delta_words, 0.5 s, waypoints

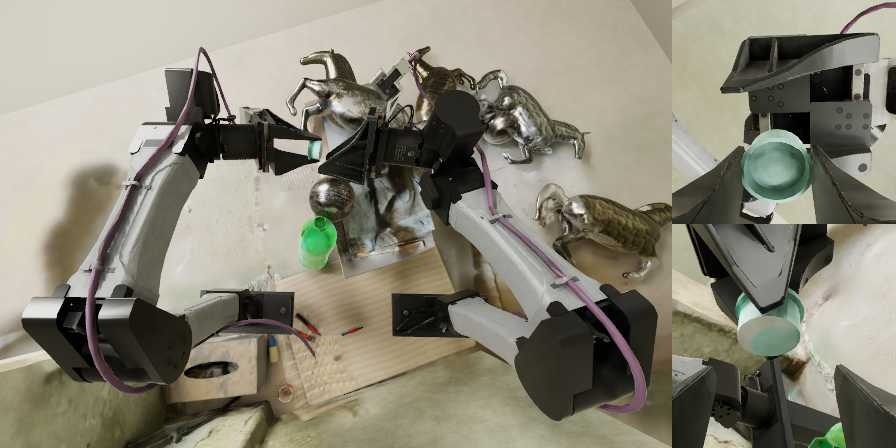R -18 460 201, -98 6 16, 16 74 65, 63. L -48 453 220, 92 36 19, 13 -69 71, 34. Camera 962, -1 98 19, 100 1 0

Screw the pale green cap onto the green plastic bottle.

R left 18 up 9 away 11 tipaway 2 cw 2 close 1 L right 0 tipaway 0 close 34
